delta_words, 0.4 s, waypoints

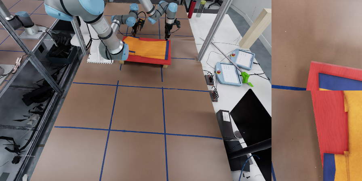R -6 859 1334, 2 98 21, -28 20 -94, 33. L 319 858 1260, 0 100 -1, 5 -1 -100, 33. Camera 979, 0 82 57, 100 0 0

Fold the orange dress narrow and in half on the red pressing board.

R down 18 near 2 tipaway 0 close 33 L left 1 down 18 away 2 ccw 1 close 33
